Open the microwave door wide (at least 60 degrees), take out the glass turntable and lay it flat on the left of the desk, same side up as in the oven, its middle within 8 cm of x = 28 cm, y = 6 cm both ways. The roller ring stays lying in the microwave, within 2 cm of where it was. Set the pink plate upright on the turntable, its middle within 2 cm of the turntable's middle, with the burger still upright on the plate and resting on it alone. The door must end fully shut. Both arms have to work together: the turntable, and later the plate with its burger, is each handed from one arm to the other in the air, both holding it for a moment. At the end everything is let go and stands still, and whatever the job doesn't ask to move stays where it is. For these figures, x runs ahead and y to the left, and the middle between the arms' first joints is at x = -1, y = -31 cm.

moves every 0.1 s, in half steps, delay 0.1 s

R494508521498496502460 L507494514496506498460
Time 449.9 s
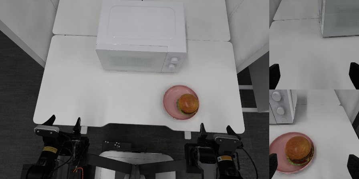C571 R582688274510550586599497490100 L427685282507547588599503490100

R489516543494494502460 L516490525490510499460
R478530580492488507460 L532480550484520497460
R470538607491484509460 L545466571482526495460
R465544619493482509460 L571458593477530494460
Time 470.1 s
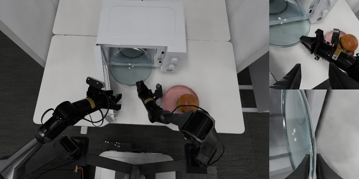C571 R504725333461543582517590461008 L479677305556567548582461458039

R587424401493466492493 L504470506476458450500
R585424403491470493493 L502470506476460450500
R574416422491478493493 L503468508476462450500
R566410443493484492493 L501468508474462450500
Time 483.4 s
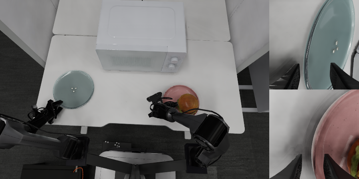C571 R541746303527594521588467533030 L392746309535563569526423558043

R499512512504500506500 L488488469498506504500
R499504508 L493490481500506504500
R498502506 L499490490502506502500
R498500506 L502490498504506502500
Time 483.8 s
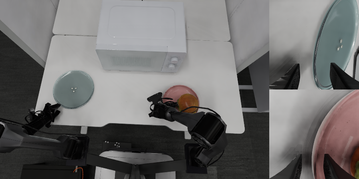C571 R541748304527594522589467533030 L390746305535566567527425560043

R496500506 L502490500504506502500
R498500506 L504490502504506502500
R498500504 L504490502504506502500
L504490502504506502500
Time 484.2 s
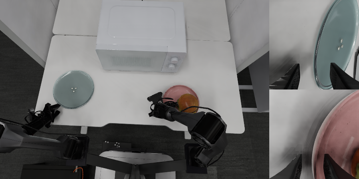C571 R541748305525594523589468532030 L389746305535566567528425560043

L502492502
L502494502
hold
hold
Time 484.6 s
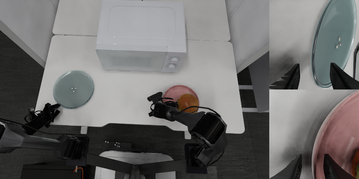C571 R541748305525594523589468532030 L390745305536565567529424558043

hold
hold
R500500500500500500470 L515488509498508502489
R500500500500500500470 L529474518496516504489
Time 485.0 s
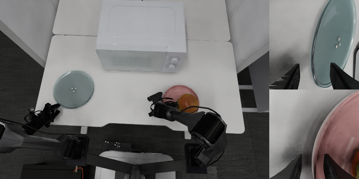C571 R541748305525594523589468532023 L390745305536565567530424558041

R500500500500500500485 L561454532493530509494
R500500498498500500495 L585442540491540511500
R498502498498500500495 L608436544489550515500
R498502498498500500495 L620436545487554517500
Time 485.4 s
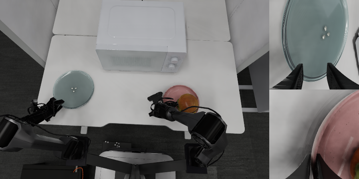C571 R541748305526594523589468532006 L399737310543570558547428552033

R496482498 L624438543487554519500
R496462498500498500495 L623440541488552521500
R484444499500484500495 L625442537490550525500
R472430500502470500495 L625444535494548527500
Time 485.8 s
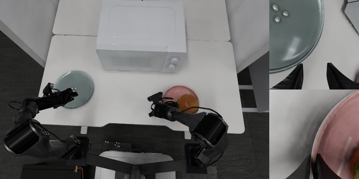C571 R540746304524595522589470533006 L423724319551579535573439532033

R458434499502452498495 L625448533498544528500
R448440496502442496495 L623450533502542530500
R443448494502438496495 L625450533506538530500
R441448494504436498495 L627450531510536529500
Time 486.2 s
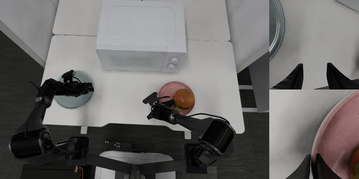C571 R534739303518595526579470554006 L443716322547586520586450510033

R442448496504434498495 L620454527514530527500
R440448497504434500495 L614460525514528525500
R436450499504434500495 L590474521511518519500
R434450501504434502495 L569484517509512515500
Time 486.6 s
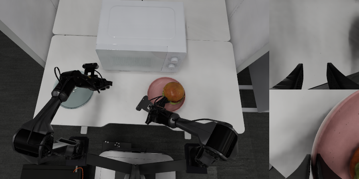C571 R524733301508595530552470580006 L465707325536592517593466485033

R432450501504432504495 L539496511505504508500
R430450501504432504495 L519502509
R428450501504432504495 L509504507
R426450502504432506495 L507504508
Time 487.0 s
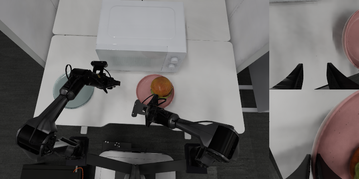C571 R516729300498596529520472594006 L469706326533593518594470482033

R432454501504438506495 L507504508
R436460501504446506495 L509504507
R448466502504458506495 L507504508
R456472501504466506495 L505502508
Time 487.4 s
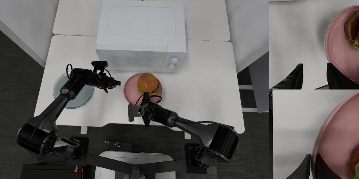C571 R508725300489596526492473596006 L470707326533593517594470482033

R468476502504478506495 L502500506
R476480504504488506495 L502498506
R480480505504494506495
R481480507504496506495
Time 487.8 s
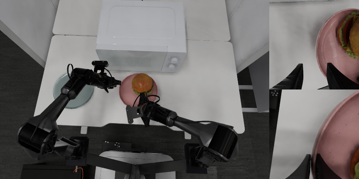C571 R507725299487596524485474595006 L470707327533592518594469483033

R481480507504496506495
R481480507504496506495
R486484505504496504495
R492490503
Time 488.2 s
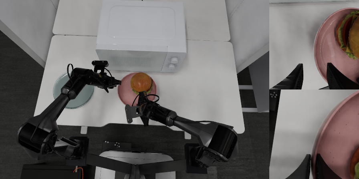C571 R505723300485596525485473595006 L470707327534592518594469483033

R496494502
R498496502
hold
hold
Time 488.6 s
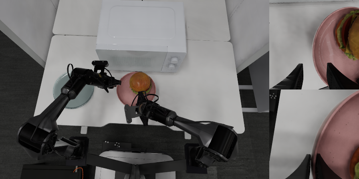C571 R504723300484595525484472595006 L470707327534592518594469483033

hold
L504518502
L510534505
L514552505
L518564503
L520568502
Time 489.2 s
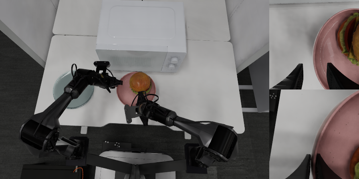C571 R504723300484595525484472595006 L471712328533592519594470483033

L520566502
L518560503
L516554501
L512534499
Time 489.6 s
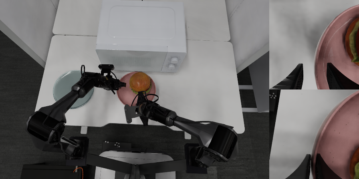C571 R504723300485595525484472595006 L475722330533593519594470483033

L506518496
L502508494
L499506492
L499506492
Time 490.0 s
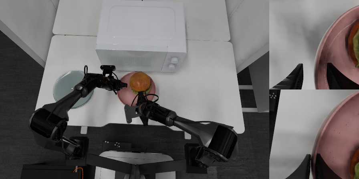C571 R504723300485595525484472595006 L476725330533592519594470483033

L499506492
L500504494
L500502496
hold
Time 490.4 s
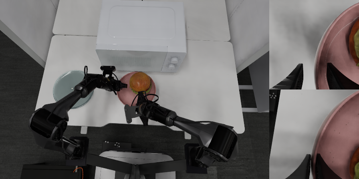C571 R504723300485595525484472595006 L476725330533592518594470483033

hold
hold
L500500500502500498467
L500500500502500498467
L500500500502500500482
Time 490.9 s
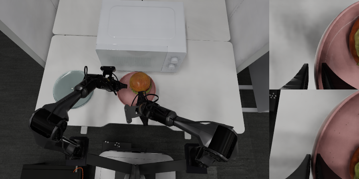C571 R504723300485595525484472595006 L476726329534592518593469483013

L496500502502500502492
L494500502500500500492
L496500502500500500492
L496500502
hold
R500500500500500502524
R500500500500500502524
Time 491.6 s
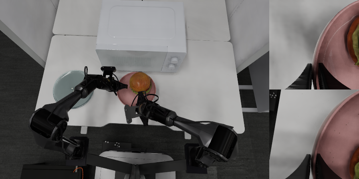C571 R504722300485595525483472595009 L476726329534592518593468483008

R500500500500500502516 L500500500500500502494
R502508498 L504494502502500500494
R507490491 L506492504502498498494
R513470485 L508492501
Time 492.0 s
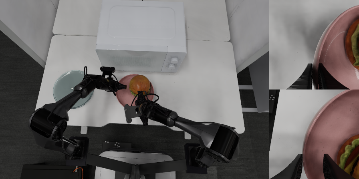C571 R503721301482595527484470594028 L475727329533593518594470481007

R530438472 L486494505
R545416457 L464494507500494498494
R566418447496500494500 L430498507500492498494
R582430442494500494500 L400500508500490498494
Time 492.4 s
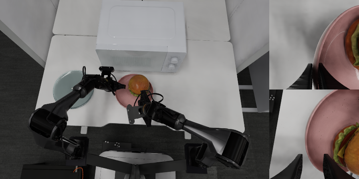C571 R508709298482594529484468594028 L472727330533593518594470483007

R574454448494500494500 L378502505500490498494
R565476455493500492500 L364504502500490498494
R542498469493500492500 L358506501500490498494
R524510478493500492500 L357508497500490498494
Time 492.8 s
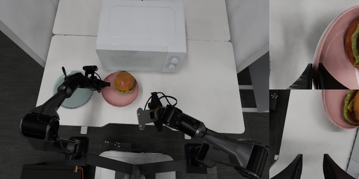C571 R517698292481594529485468593028 L451728332531593521595470490007

R513516483493498492500 L359510495500488498494
R511516485493498492500 L361512492498486498494
R511516485494500494500 L363516490498486496494
R511516487494500494500 L363522490496486496494
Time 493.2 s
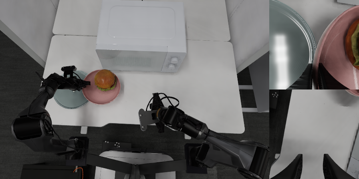C571 R518698291481594529485468593028 L425729333528593525596471499007

R507514489494500494500 L363524494498486496494
R503508492 L363524496500484496494
R502504496 L367526494500484494494
L371526492500484494494
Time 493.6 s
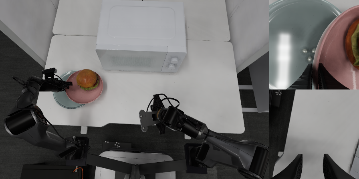C571 R520699290483595527484471594028 L400734332525593528596472509007

L401536491498488494494
L429548491498492494494
L469552492497498492494
L492552495500500494494
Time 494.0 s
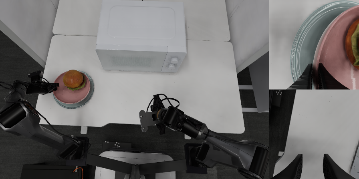C571 R520699290484595527484471594028 L383740331523593529594471516007

L502540498
L506532498
L506526494
L505522492
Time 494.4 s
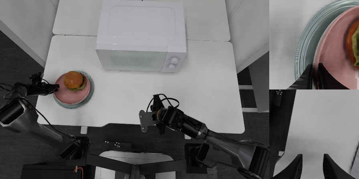C571 R520700290484595526484471594028 L382745332525592530594469515007

L505518490
L505518488
L503518488
L503518490
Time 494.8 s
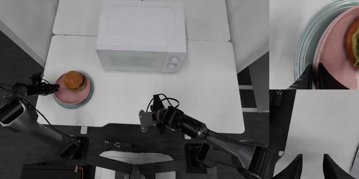C571 R520700290484595526484471594028 L382745332526592531594469516007

L503516490
L503514492
L503510492
L504508494
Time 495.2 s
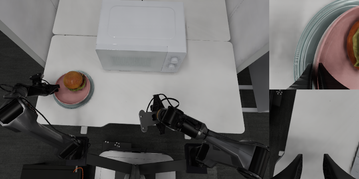C571 R520700290484595526484471594028 L382746332526592531593468517007

L504506494
L504504496
L502502496
L502502496
L504502498500504500514
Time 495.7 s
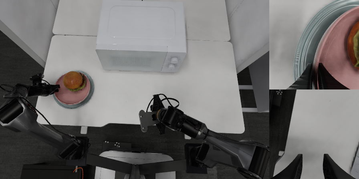C571 R520700290484595526484471594028 L382746332526592531593468518007

L502502498500504500514
L502498500500502498510
L500490506
L496472500502496496500
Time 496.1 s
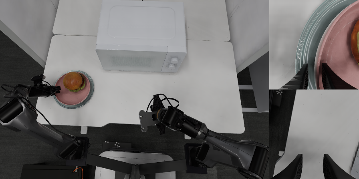C571 R520700290484595526484471594028 L382748330525593528594470514019

L492454495
L481426487
L471404484504494502500
L466394480504494502500
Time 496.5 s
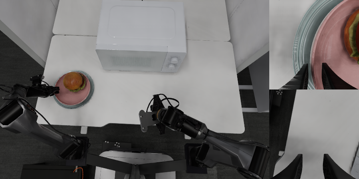C571 R520700290484595526484471594028 L382743328527592527594468513019

L468394478502494502500
L473410482
L479424486
L485448493
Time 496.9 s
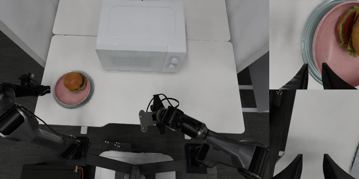C571 R520700290484595526484471594028 L378730324526593527594469514019

L492466499
L492476503504496500500
L492480505504496500500
L492480507506496502500
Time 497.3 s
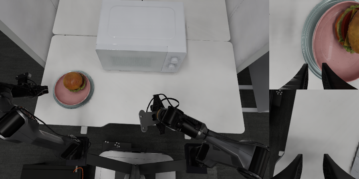C571 R520700290484595526484471594028 L377727323527592527594468514019

L494480506504494502500
L494482506504496502500
L496488504
L498494502
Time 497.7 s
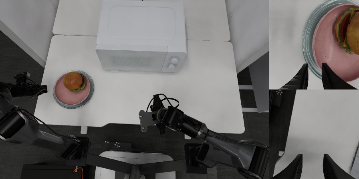C571 R520700290484595526484471594028 L376725323526592528594469515019

hold
hold
hold
hold
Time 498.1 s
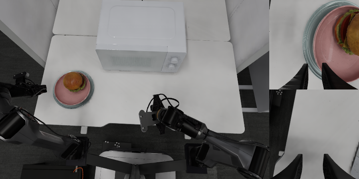C571 R520700290484595526484471594028 L376725323526592529594469515019

hold
hold
hold
hold
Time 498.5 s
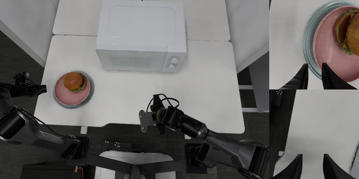C571 R520700290484595526484471594028 L376724323526592529594469515019

hold
hold
hold
hold
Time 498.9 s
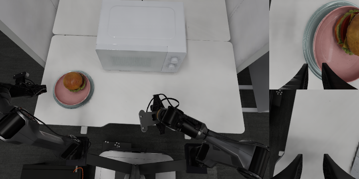C571 R520700290484595526484471594028 L376724323526592529594469515019

hold
hold
hold
hold
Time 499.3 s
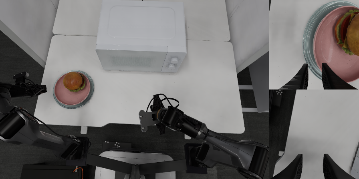C571 R520700290484595526484471594028 L376724323526592529594469515019

done
